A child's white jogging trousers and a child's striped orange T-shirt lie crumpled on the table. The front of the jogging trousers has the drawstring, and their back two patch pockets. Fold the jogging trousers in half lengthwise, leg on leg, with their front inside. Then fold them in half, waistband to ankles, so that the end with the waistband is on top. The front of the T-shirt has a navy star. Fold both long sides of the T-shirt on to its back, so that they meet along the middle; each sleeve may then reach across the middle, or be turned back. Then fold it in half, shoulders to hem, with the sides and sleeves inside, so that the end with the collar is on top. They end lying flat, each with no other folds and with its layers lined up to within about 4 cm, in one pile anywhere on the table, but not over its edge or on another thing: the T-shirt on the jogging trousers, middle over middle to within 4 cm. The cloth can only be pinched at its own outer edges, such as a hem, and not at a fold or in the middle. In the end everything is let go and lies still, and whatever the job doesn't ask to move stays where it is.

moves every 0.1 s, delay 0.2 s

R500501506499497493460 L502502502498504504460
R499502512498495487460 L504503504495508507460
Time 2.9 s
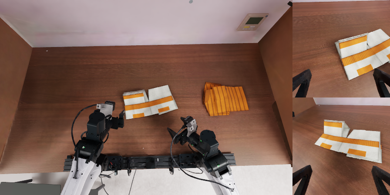C569 R535693293438540567578519560093 L462687308522559577597490480094

R498500524498487477460 L509506509492517514460
R496491535500479472474 L514500515492525517474
R494488543501471469485 L517498519492530519486
R491488545503465470500 L518498520492533519500
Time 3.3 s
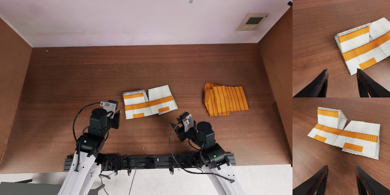C569 R536698299445561557577510563031 L463692310522571566595499469031

R491486547505460473500 L518499521493536518500
R492487549505458475500 L520497522495538516500
R492487551506455479500 L520497522495540515500
R493489552506454481500 L520498521495541514500
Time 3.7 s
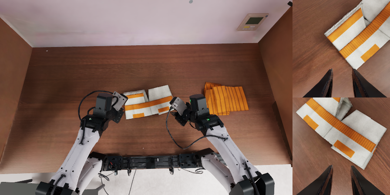C569 R534699314453582532552497585028 L467696315524586545580509440029

R494495552506453484500 L521500522495542512500
R495499553505452487500 L522503521495543510500
R498502544505459490500 L520503518496538507500
R499503536505465493500 L517502515498532504500
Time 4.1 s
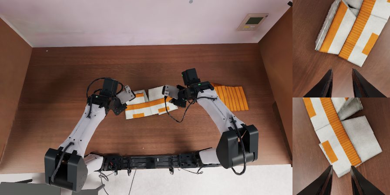C569 R532699329460591507508496600028 L471699321523594523550509414029

R501499522506477496500 L513498510501522501500
R501497514506486499500 L511496507502513499500
R501495506504493500500 L509495504501508498500
R501495505502497500500 L508495504501505498500
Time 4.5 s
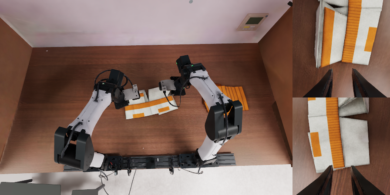C569 R531701337465594499480494598028 L473700324523596515527509404029

R500495505 L508496504501503497500
R500496505 L507496503500503497500
R500498504 L506497502500502498500
L504498502
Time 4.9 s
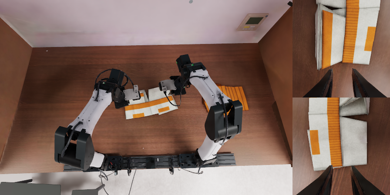C569 R531700338465594500478492597028 L474700324524596515524509403029

L503499500
hold
hold
hold
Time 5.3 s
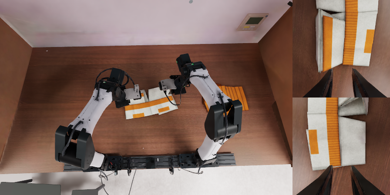C569 R531700338465594500477492597028 L475699324525596514523509403029

hold
R500507500 L500507500
R500514500500499501500 L501515498
R500527498 L501528497499500500500
R501539495 L499541493497500501500
R500546491496499500500 L498548490495500501500
R500545490496499500500 L498548490496500501500
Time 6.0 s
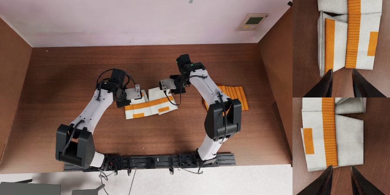C569 R531705340465594502477489597028 L476704326526595517522511403029

R500536491496499500500 L498539490497500501500
R500529491497499500500 L497532490497500501500
R500521492 L497523491
R500517492 L497519492
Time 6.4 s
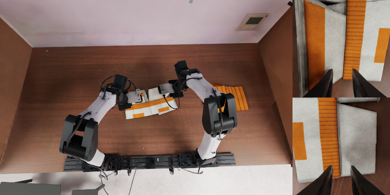C569 R532717339465594500477492597028 L476716325526595515522509403029

R500512492 L497513492
R500509493 L497511492
R500508492498500500492 L497509492498500501491
R500507493498499500492 L497509492498500501491
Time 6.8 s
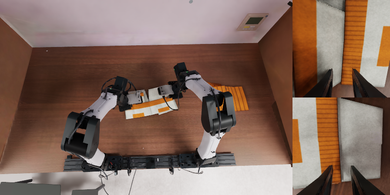C569 R532719339465594500477492597028 L476719325526596515522509403029

R500507493 L497509492
R500507493 L497508492
R500506494 L498506494
R499503496 L499503498
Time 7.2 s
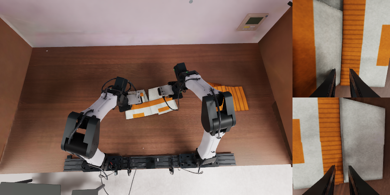C569 R532720338466594499476493597021 L476720324525596513522508403021

R499501498500500501491 L499502499500500500492
R499501499500500501491 L499501500500500500492
R499501499500500500495
R500500498
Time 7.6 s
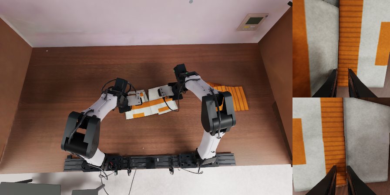C569 R532721338465594499476493597013 L476721323525596513522507403013

R500500498
hold
R500500498499500500487 L500500500500499500487
R500500498499500500487 L500500500500499500487
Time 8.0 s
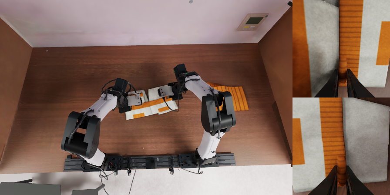C569 R532721338465594498476493597013 L476721323525596513522507403013

R500500499500500500489 L500500500500499500490
R499500500500500500489 L500500500500500500490
R500500499500500500489 L500500500500500500490
hold
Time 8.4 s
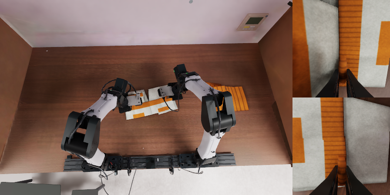C569 R532721338465594498476493597012 L476721323525596513522507403012

hold
hold
hold
hold
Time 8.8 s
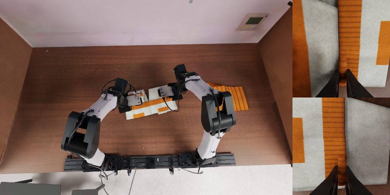C569 R532721337465593498476493597012 L476721323525596513522507403012

R501488501503501500490 L499488502503500500490
R500477502506502501490 L499477504506501501490
R500455505512504502490 L498454509512502502490
R498435510517506503490 L497434514518502502490
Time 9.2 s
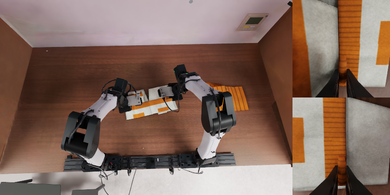C569 R532721336465594498476493597012 L476721323525596513522508403012

R497421513520507504490 L498420521523503503490
R497420513520507504490 L498415525525504503490
R497434509516506503490 L498428521522504504490
R496443510515505503490 L497441516518503504490
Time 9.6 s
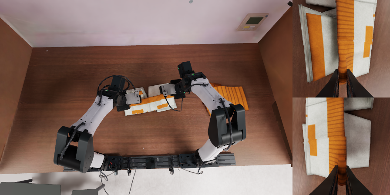C569 R532701338462591516482476595012 L475702326524593527520523405012

R496459510511503502490 L497462510512502503490
R496470509508502502490 L498474507508501502490
R496477509506501501490 L498480505506501502490
R496479508505501501490 L499481505505500501490
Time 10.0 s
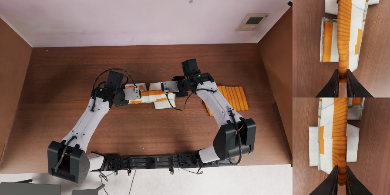C569 R532692339462589524486468594012 L475692329523590537517533407012

R495479508506501501490 L499481505506500501490
R495479509506501502490 L500482505506500501490
R496483507505501502490 L500485504505500501490
R498488505504500501490 L500490502
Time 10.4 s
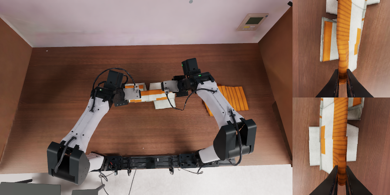C569 R532691339462589525486467594012 L474690329522589539517536408012

R498493502 L499495501
R499497501
hold
hold
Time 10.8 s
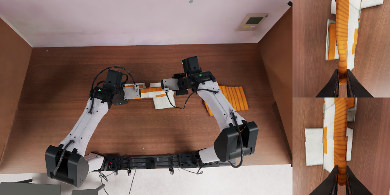C569 R531688340461588528487464592012 L474687330522589541516538409012

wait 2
R499488502503501501490 L500489502503501500490
R499477503506501501490 L499477504506501500490
R498456504512502502490 L498456509513502501490
R497442505516503502490 L496441512517502501490
R497435505518504502490 L495434514519502502490
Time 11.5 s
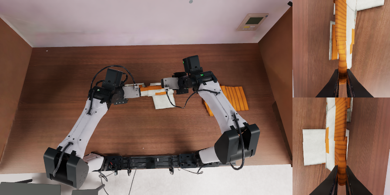C569 R531681342460585535488458590012 L474681331522586546515543411012

R497435505517505502490 L494433514520502502490
R498438505516505502490 L493436514519502503490
R499440506516505502490 L492437513518502503490
R500440507516506502490 L492436514519502503490
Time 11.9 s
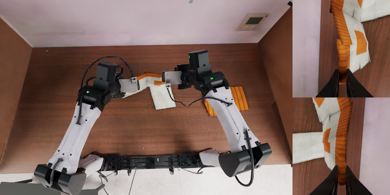C569 R529656344458573554492437578012 L473657336523574564512563423012

R500439507517506502490 L492435514519502503490
R499439507517506502490 L490436514519501503490
R500439508517506501490 L489436515519500503490
R501444509516505501490 L490447516516499503490
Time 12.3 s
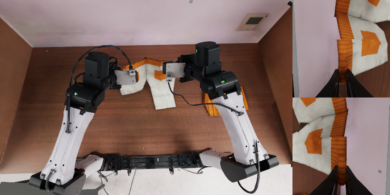C569 R528634346459558570497422563012 L473633339525557578509579439012

R501452510514504501490 L491456517513499503490
R501462513512504500490 L492465519511498503490
R499465515512503499490 L493467520511498502490
R498467517512503499490 L493465520512498502490
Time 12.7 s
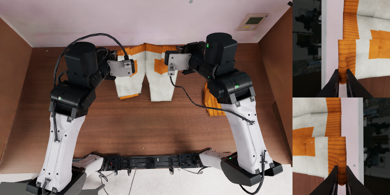C569 R528612346459541581502411546012 L472613341526541587507589456012

R498468518512502498490 L493462520512498501490
R498467517512502498490 L493461520512498501490
R497466517512502498490 L493462520512498501490
R497467519513502499490 L493464522514498502490
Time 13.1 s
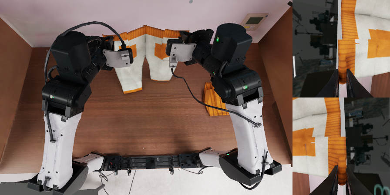C569 R527597348459526587504405530012 L471597344526527593506595470012

R497468522515503499490 L494465525515498502490
R497483525509502498490 L494480527509498502490
R497498527502502496490 L494494529502498502490
R497511530498502496490 L495507530
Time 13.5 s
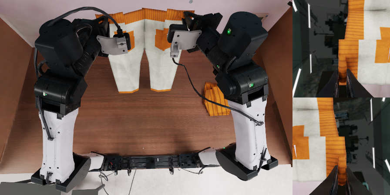C569 R527581350459508591507401512012 L470582347525510596506599488012

R498520532497502496490 L496516530497499501490
R499522528497502497490 L497519527497500501490
R500520525497502497490 L498516524
R502521522496502497490 L499517520497501500490
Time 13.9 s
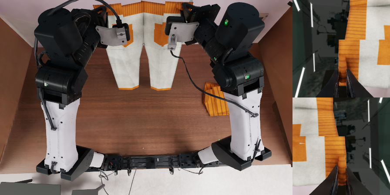C569 R525581355459508591505401511012 L469582353524509597504599489011

R502522521496502497490 L499519519496500500490
R502520520496502497490 L499519519496500500490
R502520519496502497490 L499518518496500500490
R502520518496502497490 L498518518496500500490
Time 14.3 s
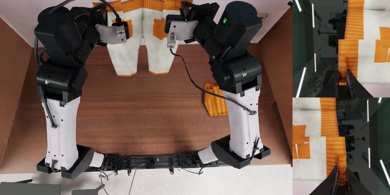C569 R525581356460507591505401510012 L469581353524508597504599490011

R502520518496502498490 L498518518496500500490
R500518516496501498490 L500517515496500500490
R499513511497501499490 L501511509
R500506505 L500503503
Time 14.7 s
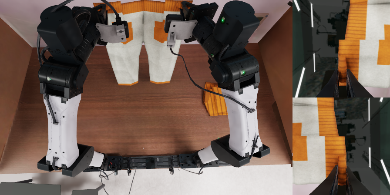C569 R526584359461510592504401512012 L469585357524511596504599487011

L499498499
R501498498 L499498499
R501497498 L499498499
R501497498 L499498499
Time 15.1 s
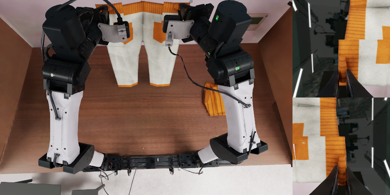C569 R525587361462512592503401514012 L469586358524512596504599487011

R501496497 L500498499
R501497497 L500498499
R501497497 L500498499
R501497497 L500498499
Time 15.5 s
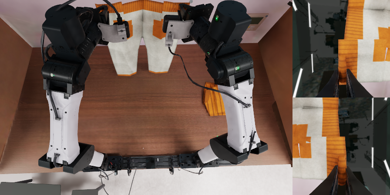C569 R525587361462512592503401514012 L469586358524512596504599486011

R501497497 L500498499
R501497497 L500498499
R501497497 L500498499
R501497498 L500498499
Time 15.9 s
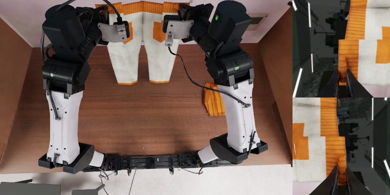C569 R525587361462512592503401514012 L469586358524512596504599486011

R500498499 L500498499
L500498499
L500498499
L500498499
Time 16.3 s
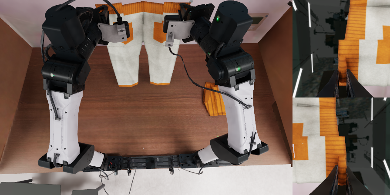C569 R525586361462511592503401514012 L469586358524512596504599486011

hold
hold
hold
hold
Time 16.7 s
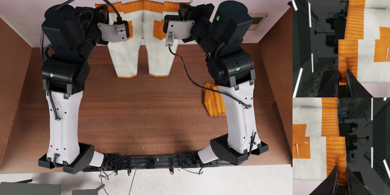C569 R525586361462511592503401514012 L469586358524512596504599487011

hold
hold
hold
hold
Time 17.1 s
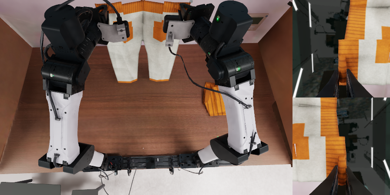C569 R525586361462511592503401514012 L469586358524512596504599487011

hold
hold
hold
hold
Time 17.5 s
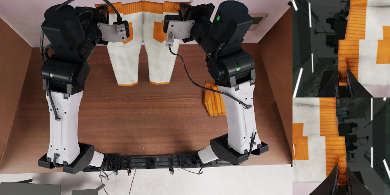C569 R526586361461511592503401513012 L469586358524512596504599487011

hold
hold
hold
hold
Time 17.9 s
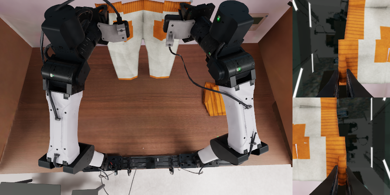C569 R526586361461511592503401513012 L469586358524512596504599487011

hold
hold
hold
hold
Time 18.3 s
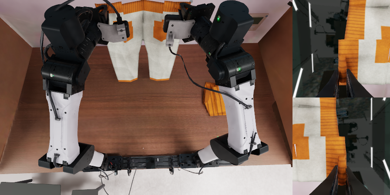C569 R526586361461511592503401513012 L469586358524512596504599487011

hold
hold
hold
hold
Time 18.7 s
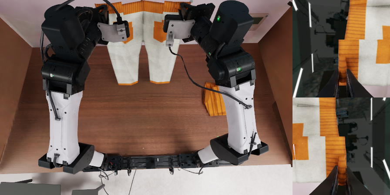C569 R526586361461511592503401513012 L469586358524512596504599487011

hold
hold
hold
hold
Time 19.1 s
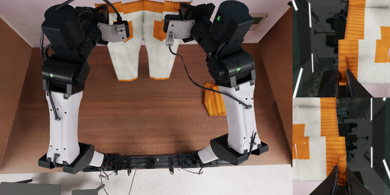C569 R526586361461511592503401513012 L469586358524512596504599487011

hold
R499498529505499500490 L498498528504500501490
R499496557511499500490 L496495556509500501490
R498504581515500500490 L495503581513500501490
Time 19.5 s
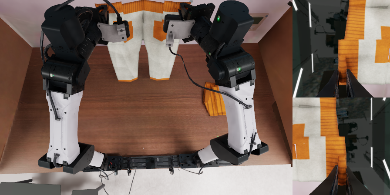C569 R526584362462508592504401511012 L469584359524510597505599489011

R495517588515499498490 L495518592513500502490
R494523565509498498490 L498526570507501502490
R497522540504498498490 L498526544502502502490
R499524504493498497490 L498527507492502502490
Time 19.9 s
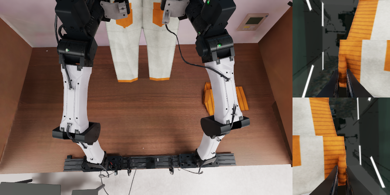C569 R525588391464493593507400495012 L468587387522495597506600504011

R501527481485498497490 L498530484485502501490
R502552469475498497490 L498555472476501501490
R502561462472498499490 L498566466473501499490
R501566460473498500490 L499571463474501498490
